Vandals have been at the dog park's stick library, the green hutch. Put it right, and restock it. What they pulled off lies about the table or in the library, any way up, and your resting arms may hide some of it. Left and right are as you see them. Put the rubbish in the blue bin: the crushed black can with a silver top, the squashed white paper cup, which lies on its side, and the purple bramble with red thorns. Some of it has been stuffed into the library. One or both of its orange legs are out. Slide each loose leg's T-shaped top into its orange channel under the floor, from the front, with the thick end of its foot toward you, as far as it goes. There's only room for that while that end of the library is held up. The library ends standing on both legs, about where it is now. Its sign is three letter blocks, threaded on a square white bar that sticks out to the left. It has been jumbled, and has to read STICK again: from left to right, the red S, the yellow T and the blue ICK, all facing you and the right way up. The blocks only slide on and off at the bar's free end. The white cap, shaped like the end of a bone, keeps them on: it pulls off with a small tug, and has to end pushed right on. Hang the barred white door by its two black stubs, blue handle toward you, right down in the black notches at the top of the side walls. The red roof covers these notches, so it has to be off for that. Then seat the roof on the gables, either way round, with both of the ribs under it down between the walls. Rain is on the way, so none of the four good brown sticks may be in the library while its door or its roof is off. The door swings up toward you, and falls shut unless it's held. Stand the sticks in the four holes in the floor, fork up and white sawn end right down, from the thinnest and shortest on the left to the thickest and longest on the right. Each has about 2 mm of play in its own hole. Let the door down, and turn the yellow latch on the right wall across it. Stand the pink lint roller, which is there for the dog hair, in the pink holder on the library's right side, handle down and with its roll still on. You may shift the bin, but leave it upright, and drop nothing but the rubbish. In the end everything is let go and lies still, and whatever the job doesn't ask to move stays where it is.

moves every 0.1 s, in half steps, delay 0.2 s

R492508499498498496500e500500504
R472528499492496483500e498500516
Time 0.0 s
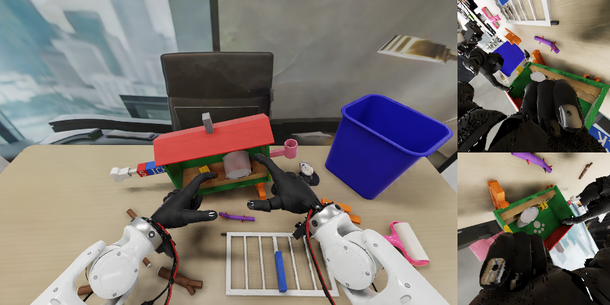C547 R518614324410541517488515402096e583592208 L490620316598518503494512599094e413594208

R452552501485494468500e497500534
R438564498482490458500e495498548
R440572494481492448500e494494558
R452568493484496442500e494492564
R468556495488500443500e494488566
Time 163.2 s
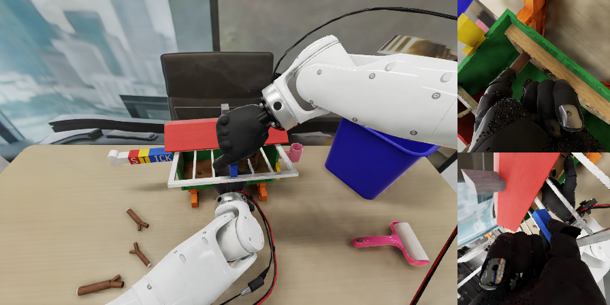C547 R502589326500598519600499504010e589531266 L512621351571519567431504572030e448592241

L480458476
L491468485
L499488494
hold
hold
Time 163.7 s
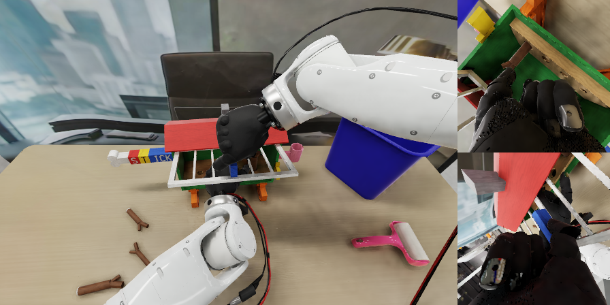C547 R502589326500598519600499504010e589531266 L508616346572519567431504573030e440594237

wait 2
L500500498e500500498
L499504494500504500500e495504489
L495508485498508500500e488510479
L490514477498510500500e481514466
L487516469498514502500e476516455
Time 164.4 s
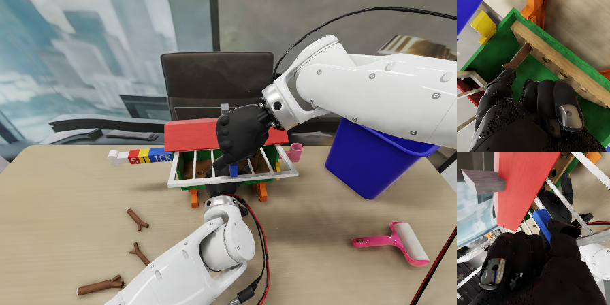C547 R502589326500598519600499504010e589531266 L508617345574520565434504575030e439595234

L480520460495516506500e471516445
L468522453495518508500e466516434
L461526446495520514500e463512426
L450532441494520520500e459508422
L440534434491520525500e458502417
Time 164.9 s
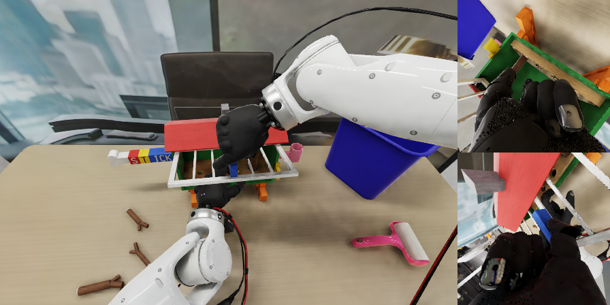C547 R502589326500598519600499504010e589531266 L503622334582528550447501585030e431598220

L429542427491518535500e456496413
L417546422488518541500e456488411
L406550414485518547500e454480413
L390548415483516553500e454474415
L380546412480514558500e458468419
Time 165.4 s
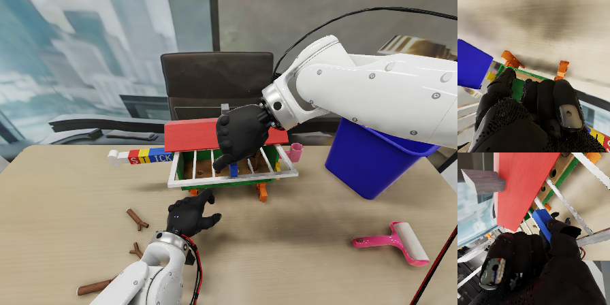C547 R502589326500598519600499504010e589531266 L485633315574560530466495594030e420596199

L372538415482510561500e459462426
L368528417480508560500e460460434
L365516420480506558500e463458442
L370500429482504557500e467458449
L379490438485500553500e472460457
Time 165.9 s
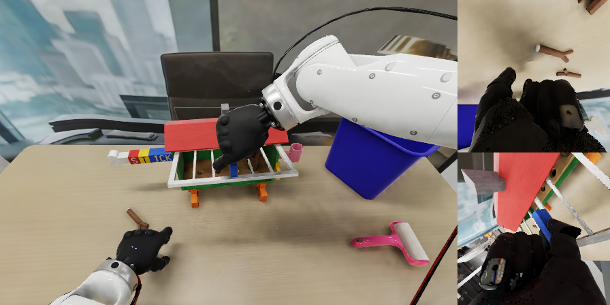C547 R502589326500598519600499504010e589531266 L452643293532594510478497598030e410587182

L396482450488500545500e475464465
L418480460491500535500e480470474
L440480472493498525500e486478481
L466488483496498516500e493486489
L487494493e496494496
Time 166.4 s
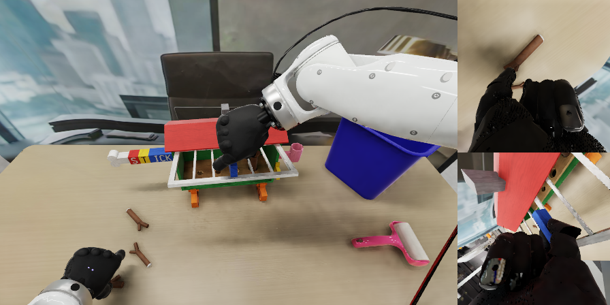C547 R502589326500598519600499504010e589531266 L427639281494600499478500598030e404580174

hold
hold
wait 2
L500518500500500500511
L498538500500500500511
L500546498498500498505
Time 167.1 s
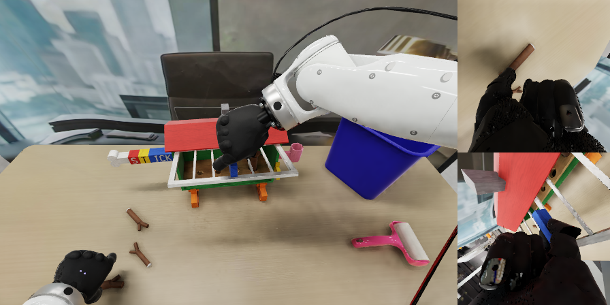C547 R502589326500598519600499504010e589531266 L425640280491600499478499598035e404579173

L500542500
L500532500
L502524500
L502516500500500500486
L502514500500500500486
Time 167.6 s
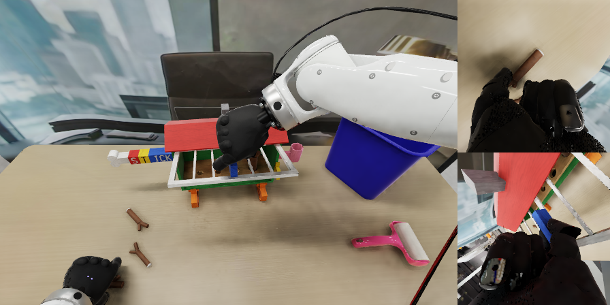C547 R502589326500598519600499504010e589531266 L424649279491600498478500597039e405580173

L502510500500502500487
L504508500500502500494
L502504500500500500480
L502502500500500500482
L502500502500500500490
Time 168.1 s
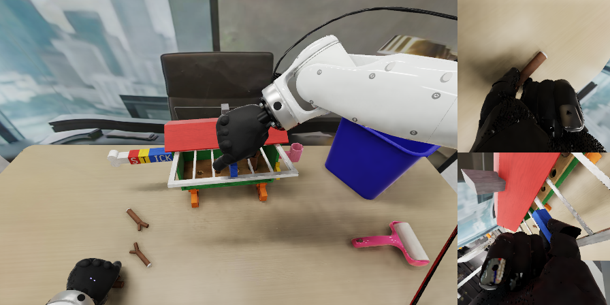C547 R502589326500598519600499504010e589531266 L424651279491600498478500598014e405581174

L504500502500500500490
L504502500500500498490
L502478500
L500452500
L500440502507498495490
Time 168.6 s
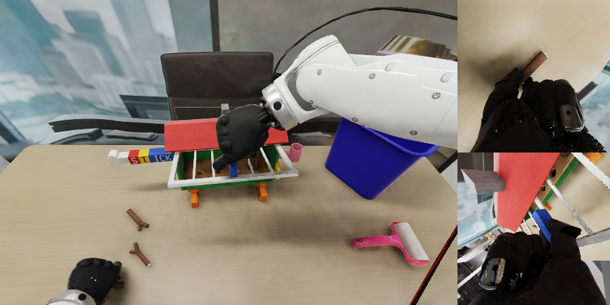C547 R502589326500598519600499504010e589531266 L424650279492600497478501598014e405580173

L500442502509496489490
L498454500512492481490
L496464502514490477490
L494476497514488475490
L494478497514488475490
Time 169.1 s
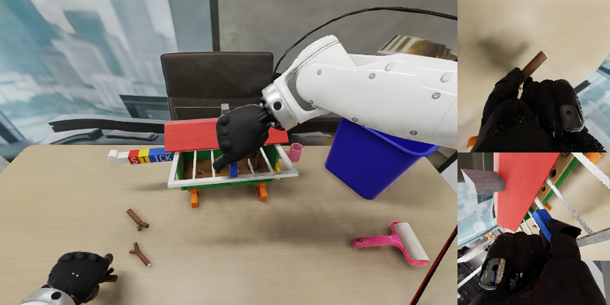C547 R502589326500598519600499504010e589531266 L425637280505600506473496596014e405576168

L494480495514488475490
L496480498514490475490
L496490498507494487490
L494498499
hold
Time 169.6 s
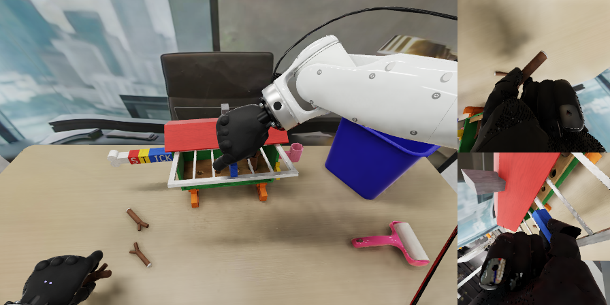C547 R502589326500598519600499504010e589531266 L425632280524595519464491593014e409573161

hold
L506500505502500496490e502502500
L523502516507498487490e507512507
L549504533512496475490e512526517
L574504549516494463490e517538528
L592500563521492454490e522548540
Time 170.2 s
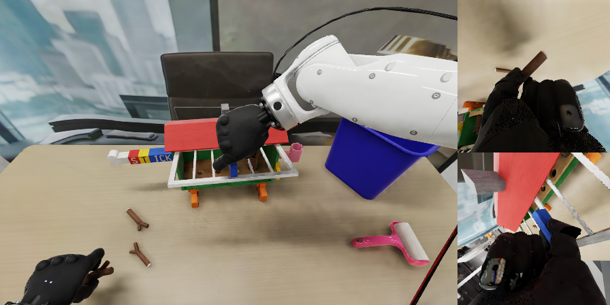C547 R502589326500598519600499504010e589531266 L429633283532592524461490592014e411576163

L605492577525490446490e529554551
L616484584526490442490e534558562
L622476590526488440490e537560574
L624470593526486440490e538558586
L624468591522484444490e541552596
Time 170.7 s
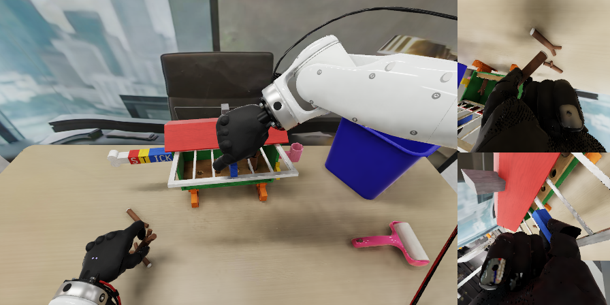C547 R502589326500598519600499504010e589531266 L455629303567558547447493584014e419588176

L622468584517484449490e542544603
L621468578514486455490e544536609
L616472570509488465490e543524613
L608476563507488475490e541514613
L599478554508490485490e539504610
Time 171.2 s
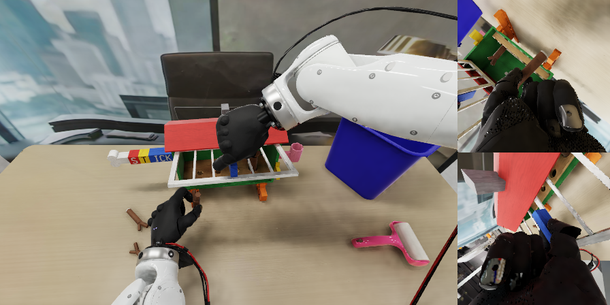C547 R502589326500598519600499504010e589531266 L484622323574517565433509574014e429598201

L588480545507492493490e538494602
L571482539506492501490e535488594
L557480534505492507490e532484584
L543480530505492509490e527482571
L532482523507494509490e522482558
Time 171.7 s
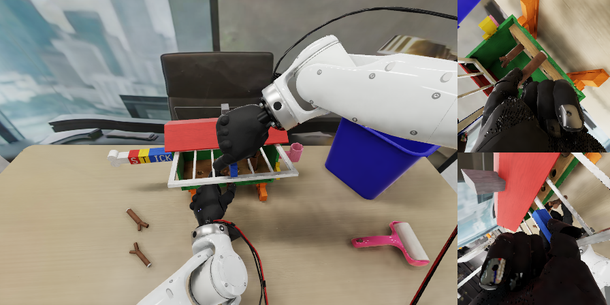C547 R502589326500598519600499504010e589531266 L502618335567509573426510566014e438598224

L520484518507496509490e514484542
L511490511503498506490e510490525
L506494505e503496510
hold
hold
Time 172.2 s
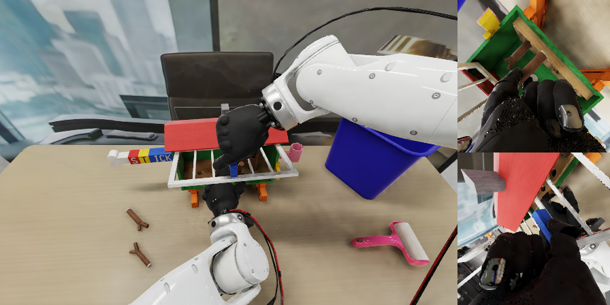C547 R502589326500598519600499504010e589531266 L507615339564510576423504564014e442595235

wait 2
L500502516
L501504534
L498500544
L494498546
L493498529
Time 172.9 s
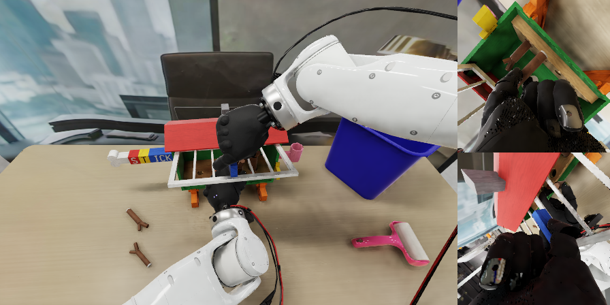C547 R502589326500598519600499504010e589531266 L507615344564510576423504564014e443593237

L496500524
L498502524
L495498526
L496498522
L498498518
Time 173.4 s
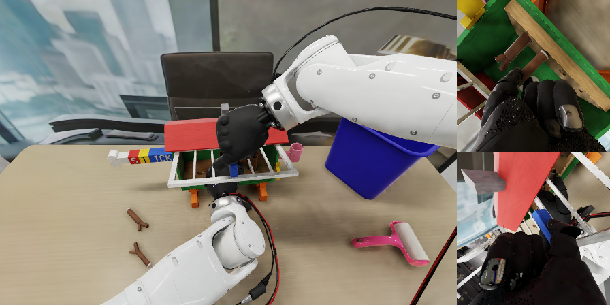C547 R502589326500598519600499504010e589531266 L506616351564510576423504564014e446591242

L498500516
L496500516
L496500516
L499498512
L499498506
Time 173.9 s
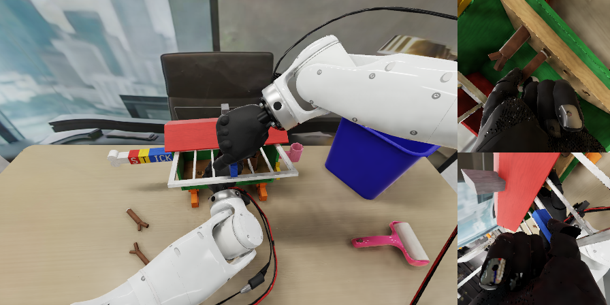C547 R502589326500598519600499504010e589531266 L505616354564510576423504564014e447590244

hold
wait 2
L498504502
L498508500502500498490
L500510500
L500508500
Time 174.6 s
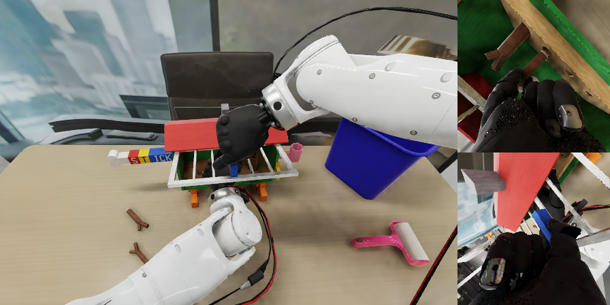C547 R502589326500598519600499504010e589531266 L505616355564509576423504564014e448589245

L500506500
L500506500
L502506500
L502506498
L500512498
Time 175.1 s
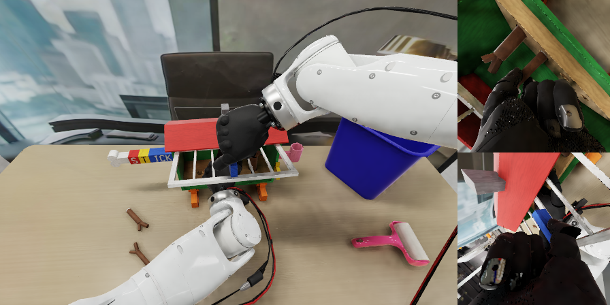C547 R502589326500598519600499504010e589531266 L505618355564509577423504564014e449589245

L500516498
L500514498
L500512498
L502514498
L502512498
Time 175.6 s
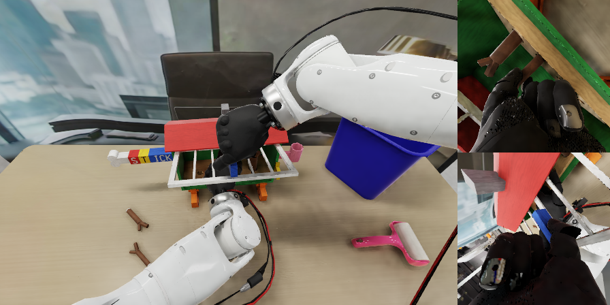C547 R502589326500598519600499504010e589531266 L505621355564509577423504564014e450589245

L502506500
L500504500
L502504500
L502506498
L500504498
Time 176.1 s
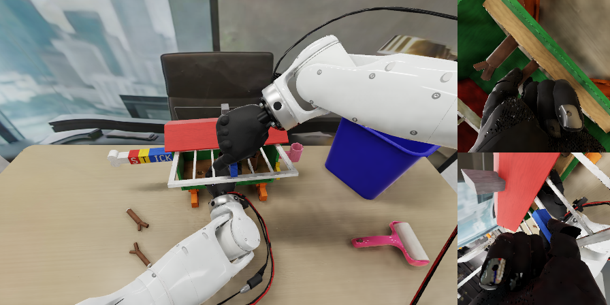C547 R502589326500598519600499504010e589531266 L505623355564509577423504564014e452589245

hold
L500504498
L500504498
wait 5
L500502500500500502514
L500502500500500500511
L500502500498500500507
L502496502
